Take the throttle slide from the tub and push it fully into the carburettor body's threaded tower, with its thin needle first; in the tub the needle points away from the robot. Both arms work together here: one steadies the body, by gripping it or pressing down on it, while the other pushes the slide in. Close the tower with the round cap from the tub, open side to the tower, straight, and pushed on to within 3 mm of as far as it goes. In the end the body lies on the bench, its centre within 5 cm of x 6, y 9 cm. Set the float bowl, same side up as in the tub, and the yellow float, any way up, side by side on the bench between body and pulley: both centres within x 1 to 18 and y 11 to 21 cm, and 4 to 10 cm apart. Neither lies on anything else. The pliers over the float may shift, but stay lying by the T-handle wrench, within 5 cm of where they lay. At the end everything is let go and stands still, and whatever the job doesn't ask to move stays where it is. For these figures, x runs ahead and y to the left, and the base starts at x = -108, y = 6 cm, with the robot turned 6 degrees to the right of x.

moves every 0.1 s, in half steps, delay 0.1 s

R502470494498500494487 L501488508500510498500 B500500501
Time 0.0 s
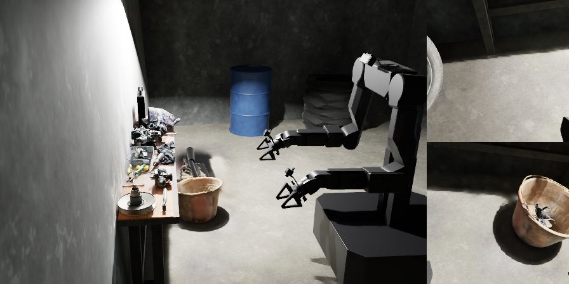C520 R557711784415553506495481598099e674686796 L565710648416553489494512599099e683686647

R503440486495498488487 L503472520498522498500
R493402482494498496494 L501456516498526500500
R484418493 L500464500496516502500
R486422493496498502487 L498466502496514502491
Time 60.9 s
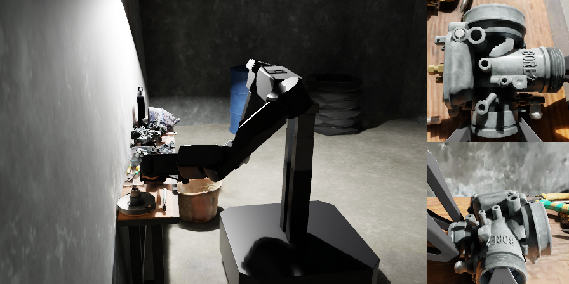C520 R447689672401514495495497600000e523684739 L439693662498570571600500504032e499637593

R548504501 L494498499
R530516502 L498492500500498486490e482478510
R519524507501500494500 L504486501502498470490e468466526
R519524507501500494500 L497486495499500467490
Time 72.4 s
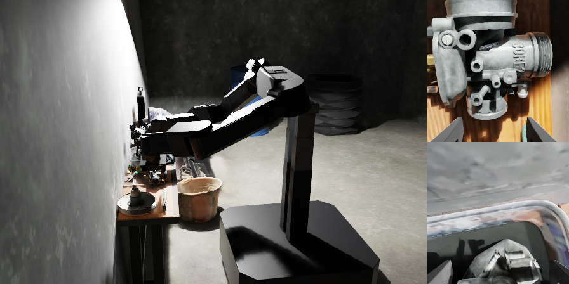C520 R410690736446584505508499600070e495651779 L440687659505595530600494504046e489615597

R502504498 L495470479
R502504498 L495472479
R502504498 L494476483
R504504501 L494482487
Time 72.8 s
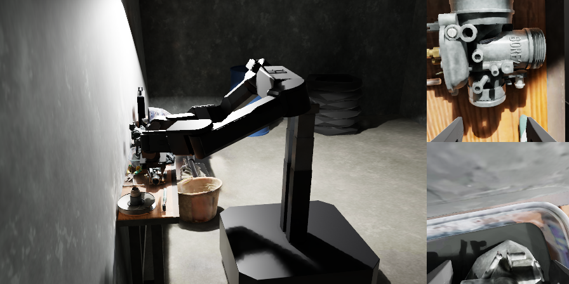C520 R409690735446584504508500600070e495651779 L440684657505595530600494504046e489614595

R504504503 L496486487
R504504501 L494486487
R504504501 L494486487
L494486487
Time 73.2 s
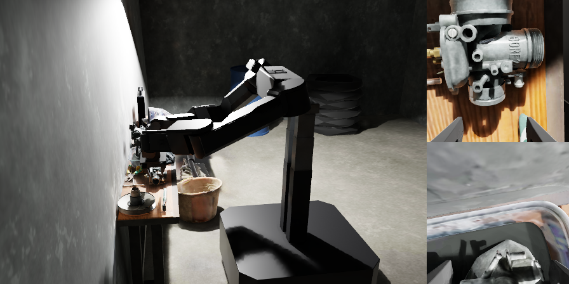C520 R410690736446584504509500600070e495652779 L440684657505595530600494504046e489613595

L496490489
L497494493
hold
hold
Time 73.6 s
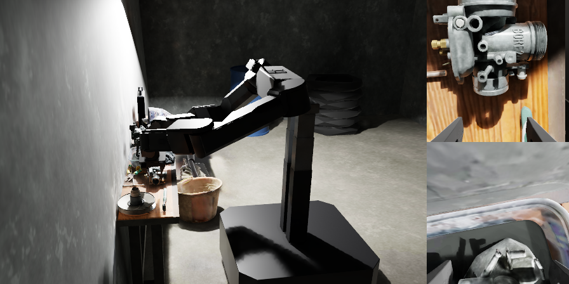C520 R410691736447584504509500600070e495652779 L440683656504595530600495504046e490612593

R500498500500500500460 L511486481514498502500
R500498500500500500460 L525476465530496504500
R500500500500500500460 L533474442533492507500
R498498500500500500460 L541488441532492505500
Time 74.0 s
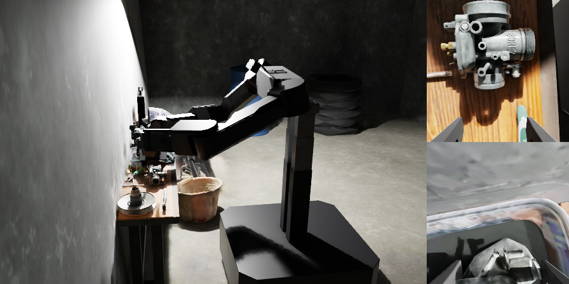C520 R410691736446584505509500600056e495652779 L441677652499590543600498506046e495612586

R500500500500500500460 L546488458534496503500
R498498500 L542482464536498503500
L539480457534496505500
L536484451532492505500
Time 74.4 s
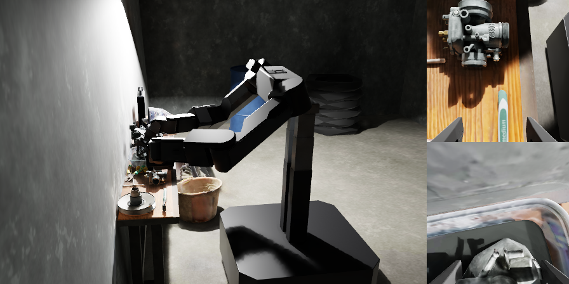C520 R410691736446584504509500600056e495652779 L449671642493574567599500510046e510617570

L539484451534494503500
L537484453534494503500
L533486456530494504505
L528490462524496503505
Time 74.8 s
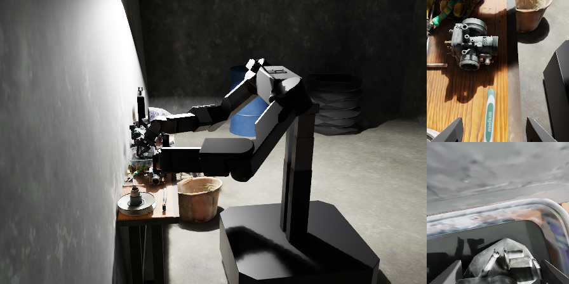C520 R410691736446584504509500600056e495652779 L454666634488556582599500514047e521620562

L522492471520496501500
L513500484510496499500
L513506484506498499500
L514502486510498501500
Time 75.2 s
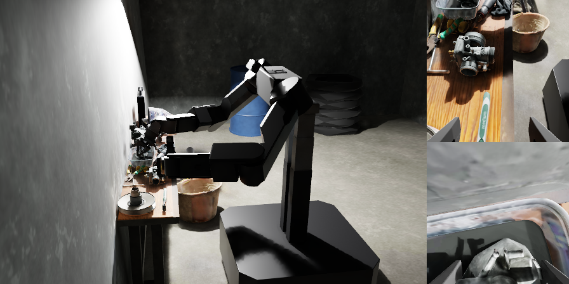C520 R410691736446584504509500600056e495652779 L458663629486544588599501515050e529622558

L513504484510496499500
L515506482506498499500
L512504486506498499500
L510502485508498499500
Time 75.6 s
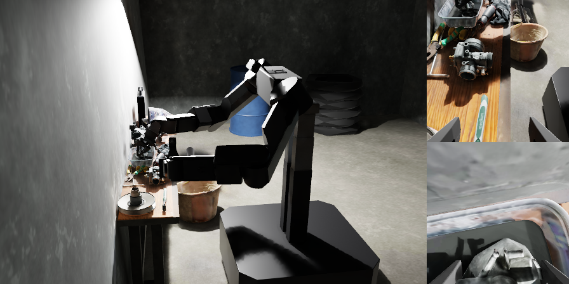C520 R410691736446584504509500600056e495652779 L460661627484539591599501517050e531623557

L514506486508498499500
L508510487
L505512491
L503510496
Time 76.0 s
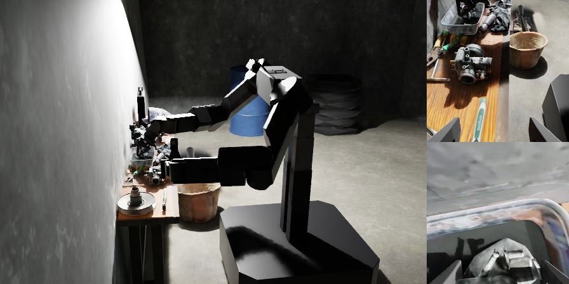C520 R410691736446584504509500600056e495652779 L461660625483534592598501518050e534624557

L503510496
L503510496
L502510498
L502508498
L502506498
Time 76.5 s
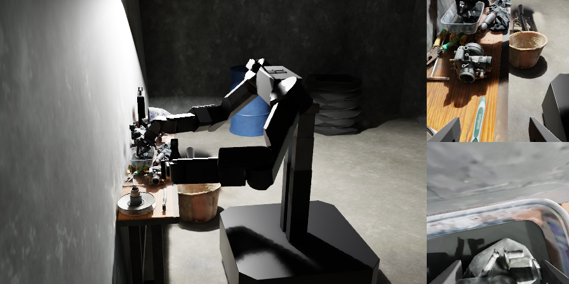C520 R410691736446584504509500600056e495652779 L461661625483534592598500518050e534624557

hold
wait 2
R497488504
R495478505
R497452506
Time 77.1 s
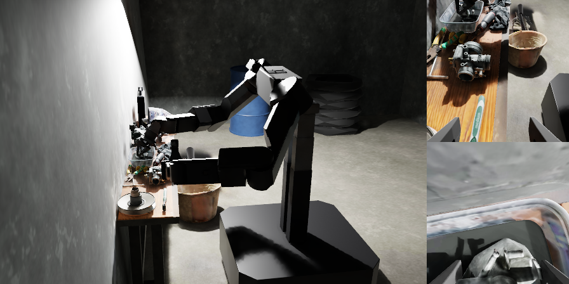C520 R410691736447585504509500600056e495651779 L462661625483535592598500518050e534625557

R497426504
R495392495501498510490
R498376488503496510490
R502408456501488510490
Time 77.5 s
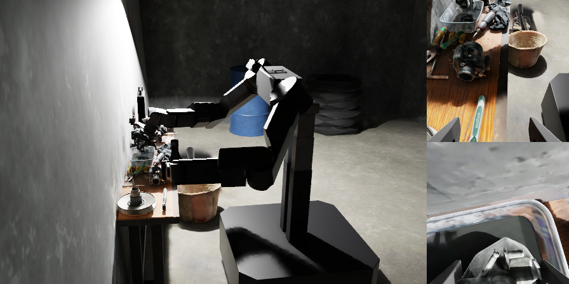C520 R411680735450586505511501599056e492648780 L461661625483535592598500518050e534625557

R504446434501480508490
R511478427501478504490e476480482
R510482417501480504490e471480476
R508476418501480504490
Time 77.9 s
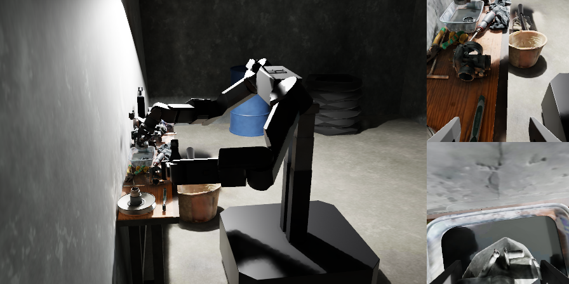C520 R413673725448586500501500600056e488644778 L461661625483535592598500518050e534625557

R506478416499480506490
R510484419499480504490
R510486421499480504490
R505482422499482504490e471478465
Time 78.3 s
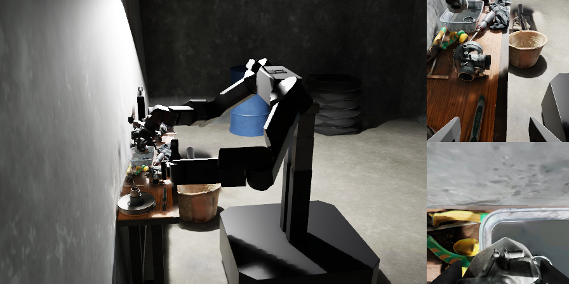C520 R415673709448585493488501599056e484643771 L461661625483535592598500518050e534625557

R505484424501484504490e469474463
R505484426503482505490
R505488426501482504490
R507492426500484502490
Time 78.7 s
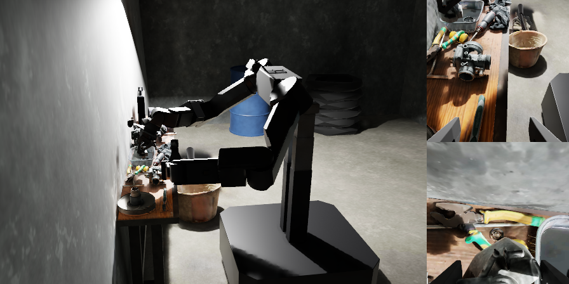C520 R417672694449585487477501597056e479641763 L461661625483535592598500518050e534625557

R505490426500484502490
R505488426499484504490
R507488426500484502490e478478456
R507490426502482502490e478474456
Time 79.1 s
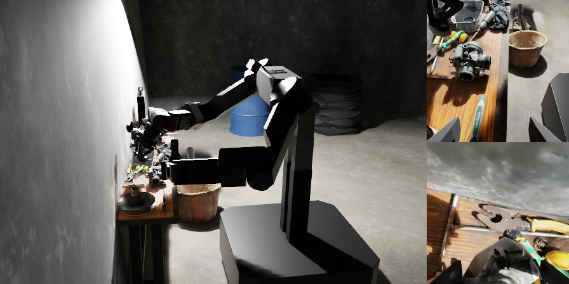C520 R419673677452585480465502594056e476641752 L461661625483535592598500518050e534625557

R502486430503482505490
R504490428500484502490
R507494426500484502490
R504494428502484502490
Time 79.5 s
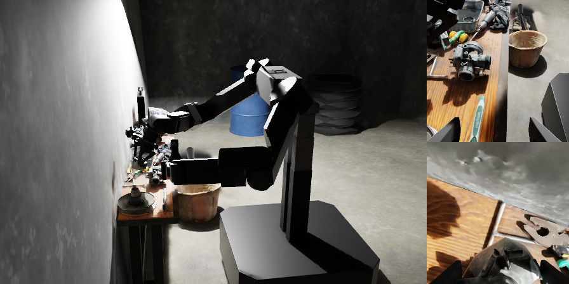C520 R420673664453585475455501589056e474639744 L461661625483535592598500518050e534625557

R501512437502488502490
R497534449500490502490
R500548462502492500490
R500554484
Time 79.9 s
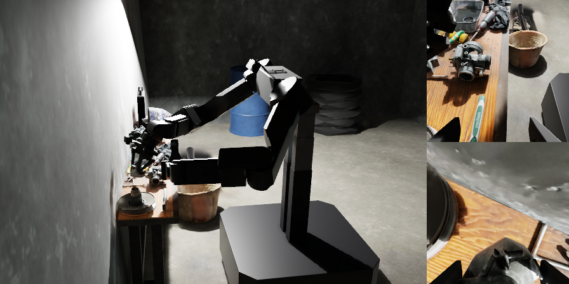C520 R420675650454584471447500585056e473639734 L461661625483535592598500518050e534625557

R505558495
R504552503
R504540501
R505530497
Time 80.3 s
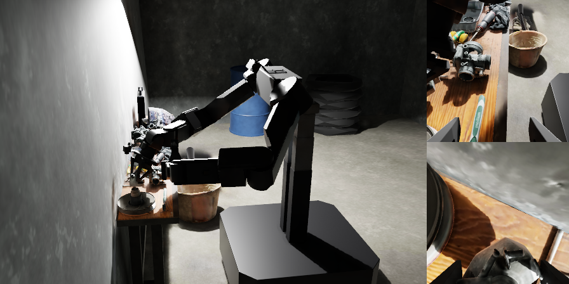C520 R419684649454584471447500585056e475642731 L461661625483535592598500518050e534625557

R507526495
R508524499
R508522501
R508522499
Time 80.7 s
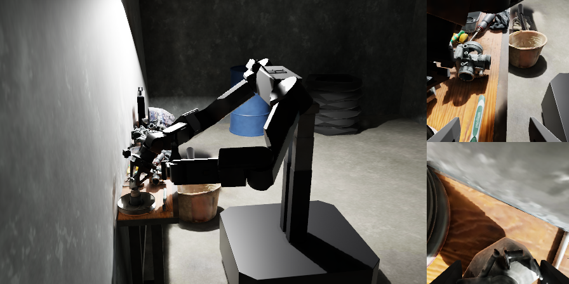C520 R419688648454584471447500585056e476643730 L461661625483535592598500518050e534625557

R508524499
R510520499
R510514499
R508508499
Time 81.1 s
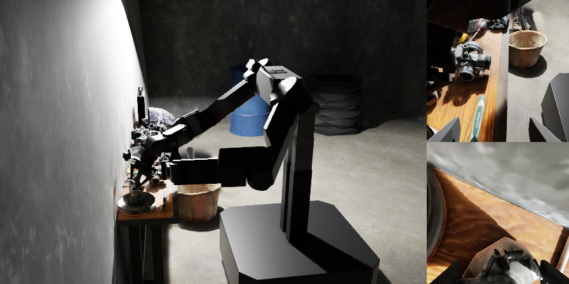C520 R419690648454584472447500585056e476644730 L461661625483535592598500518050e534625557

R508506499
R508506499
R508506499
R506504499
hold
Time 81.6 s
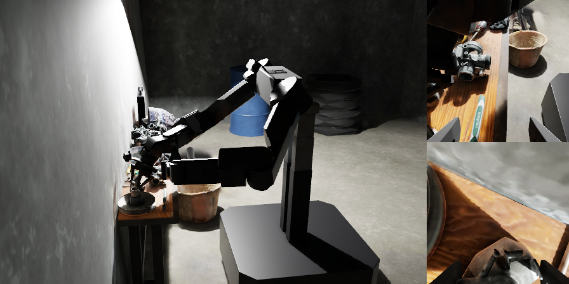C520 R420691648455585472447500585056e476644730 L461661625483535592598500518050e534625557

hold
R502502500500500500517
R502502500500500500517
R502502500500500498515
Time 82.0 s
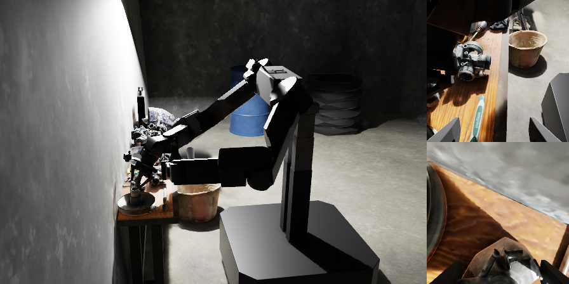C520 R420691648455584472446500584063e476644730 L461661625483535592598500518050e534625557

hold
hold
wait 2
R500474502
R500450502
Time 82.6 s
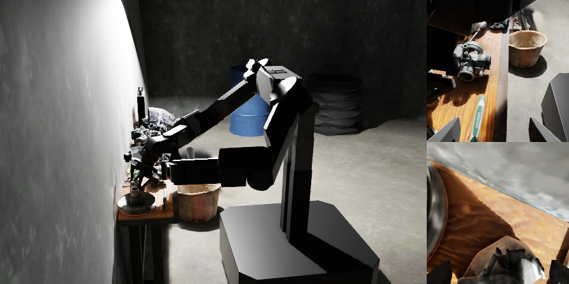C520 R420691648456585472447500584071e476644730 L461661625483535592598500518050e534625557

R498418498
R491394505497500508500
R487404531497504506500
R492430553500508500500
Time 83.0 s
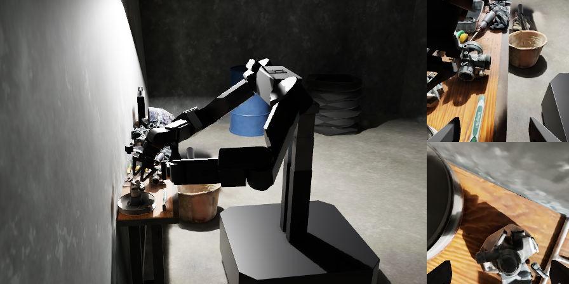C520 R423681649458586472447501585071e474641732 L461661625483535592598500518050e534625557

R489452559500510498500
R485462562500512500495
R488466565500512498495
R489470575500512498500
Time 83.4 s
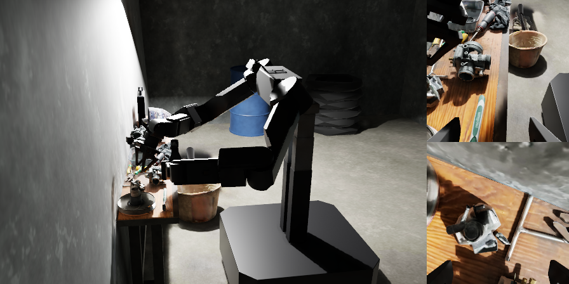C520 R424676660460589477453501588068e473639740 L461661625483535592598500518050e534625556

R486474581500516498500
R491478577501516496500
R495480572501514494500e498470556
R495480574501514494493e495462560
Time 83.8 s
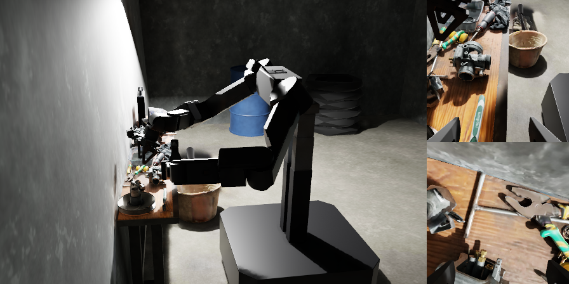C520 R424675675463591482462503593066e474637751 L461661625483535592598500518051e534625556

R490476581504512499493
R491474577502512498500
R495480574503512494500
R495480574503514494500e500454553
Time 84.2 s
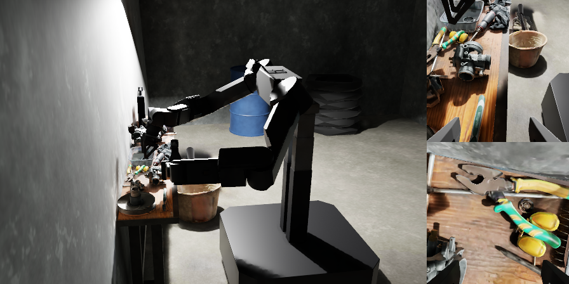C520 R425674690467594488471502596059e475633762 L461661625483535592598500518051e534625556

R491476575501514496500e500446555
R486470581506512499493
R492478580505514497493
R495486574503514494500
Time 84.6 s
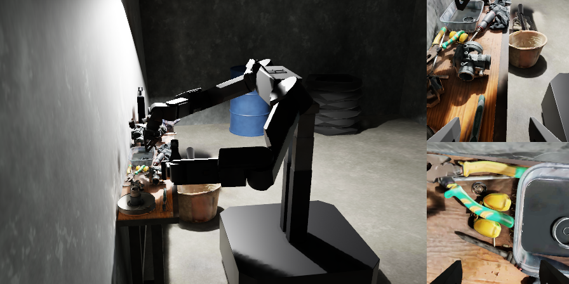C520 R425673705472596493481502598054e476627772 L461661625483535592598500518051e534625556

R488500571503512496500e510464542
R478516568502510498500e511468536
R472518569506508501500
R472528551502508500500
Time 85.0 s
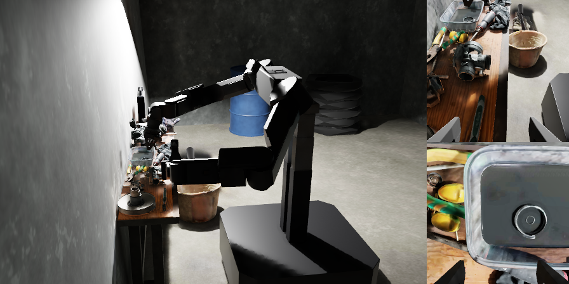C520 R424676717476597496487501599052e479623779 L461661625483535592598500518051e534625557

R477536533
R487542522
R487532518e502502500
R488520512e498496498
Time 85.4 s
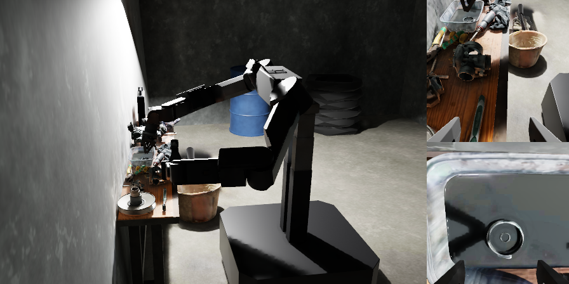C520 R420684723476597496489502599052e480625780 L461661625483535592598500518051e534625557

R490516511
R491512507
R491512505
R496516501
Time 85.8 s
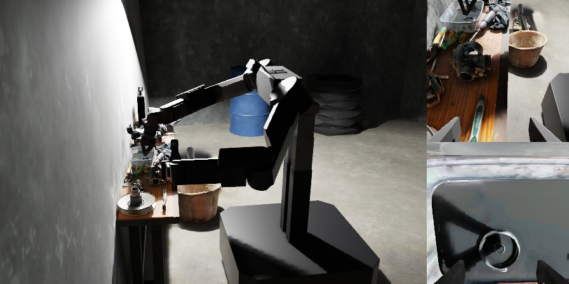C520 R419686724475597497489500599052e480625780 L461661625483535592598500518051e534625557

R498520500
R500520498
R498514500
R498506500
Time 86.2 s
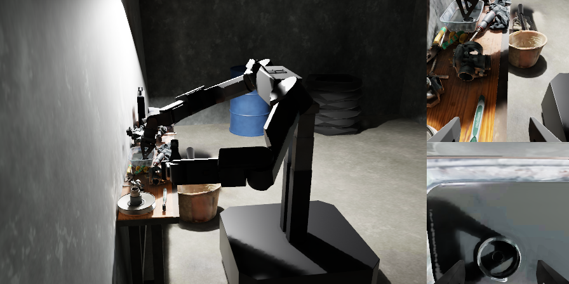C520 R419689724475597497489500599052e480627779 L461661625483535592598500518051e534625557

hold
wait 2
R500510498501498496500
R503516496501496490500
R502514498501498492500
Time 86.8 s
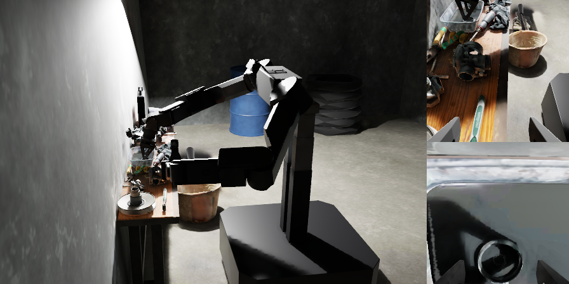C520 R419691724477597497488501599052e480627779 L461661625483535592598500518051e534625557

R498512502
R497510504
R500514502
R502516500
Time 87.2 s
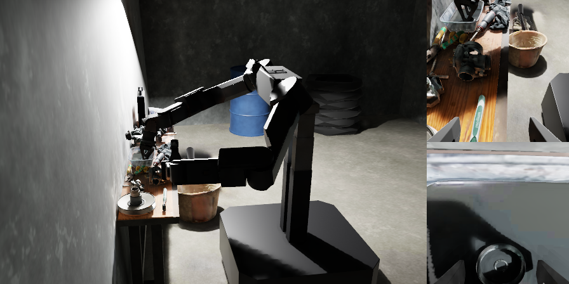C520 R418693724479598497488500599052e480628778 L461661625483535592598500518051e534625557

R502518498
R500516500
R500510500
R500504502
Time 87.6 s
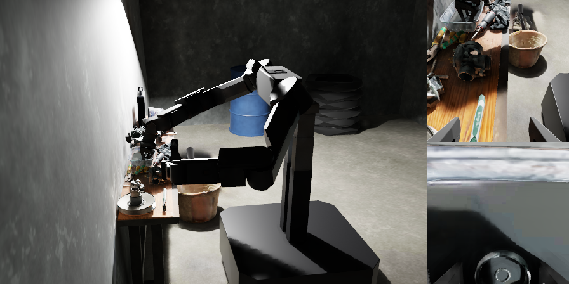C520 R419696723479598497487500599052e480629777 L461661625483535592598500518051e534625557

hold
hold
R500500500500500500472
R500500500500500500472
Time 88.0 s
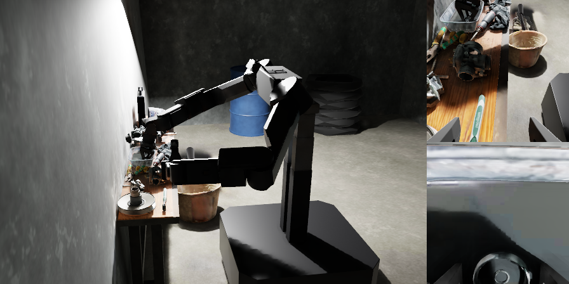C520 R419696724479598497488500599045e480629777 L461661625483535592598500518051e534625557

R500500500500500500486
R500500498500500500487
R500500500500500500487
R500500500500500500487
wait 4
R500474500 L492504529510500501500
R500448498 L483510558518500503500
R496428497 L481516576520502503500
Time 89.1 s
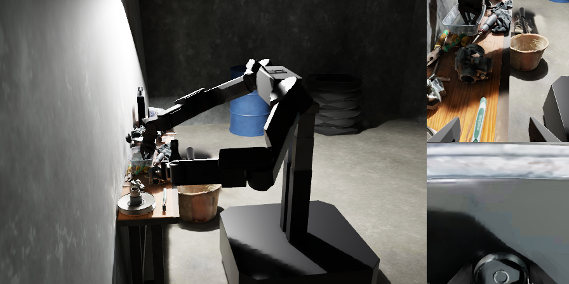C520 R420696723481598497488500599038e480628777 L461662626482531593598500519051e534626557

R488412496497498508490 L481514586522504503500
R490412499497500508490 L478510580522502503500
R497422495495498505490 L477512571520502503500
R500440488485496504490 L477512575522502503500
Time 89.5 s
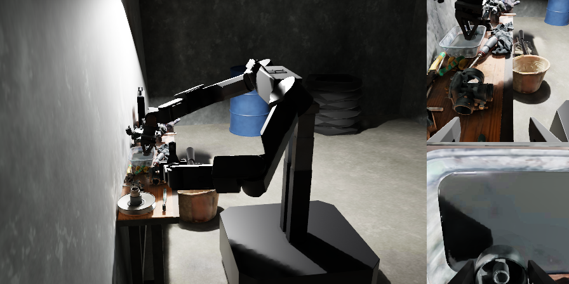C520 R421685722482598496488502599038e479624779 L457665640482518597598500518051e529636564

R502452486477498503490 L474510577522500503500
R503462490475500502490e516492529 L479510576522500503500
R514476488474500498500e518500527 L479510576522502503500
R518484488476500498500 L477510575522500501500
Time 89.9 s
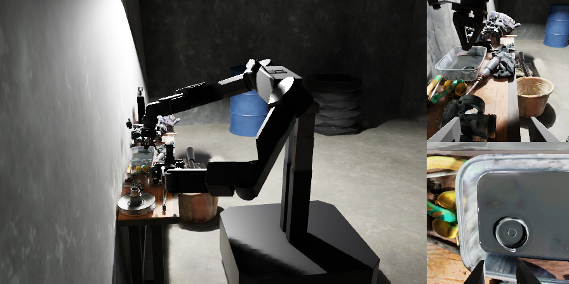C520 R422678718483597481487517598023e481623782 L453667654482503598598501518051e523645573

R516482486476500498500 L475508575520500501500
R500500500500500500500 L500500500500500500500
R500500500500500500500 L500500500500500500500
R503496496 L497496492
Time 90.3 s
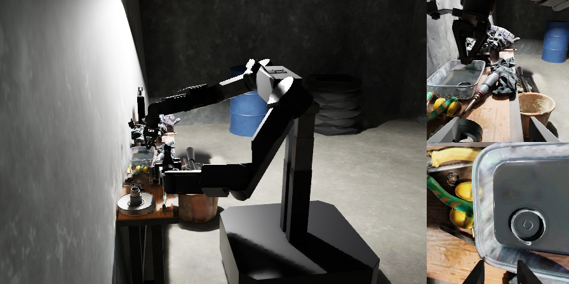C520 R424678716484595472488527596023e483625785 L450669663483495598598500517051e519650580

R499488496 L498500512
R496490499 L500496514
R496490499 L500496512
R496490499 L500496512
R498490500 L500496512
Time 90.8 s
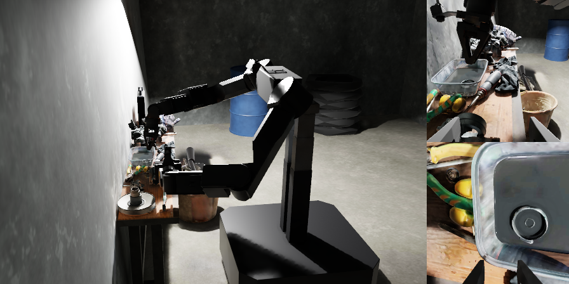C520 R425678716486595471488528595023e483625785 L450669661482496598598501518051e520649579

R498492500 L501496510
R498494500 L499498504
R498496502
R498496502
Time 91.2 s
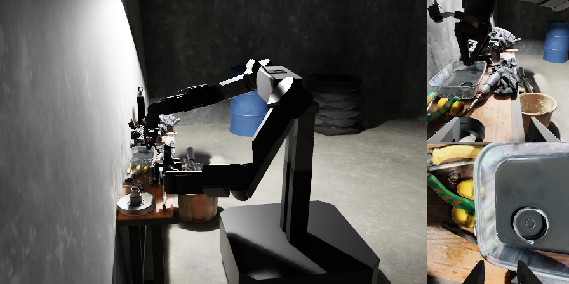C520 R425678716485594470488528595023e483625785 L450668662482495598598500518051e520650580

R500496502
hold
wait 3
R493512507514500502512
R486524514528500502512
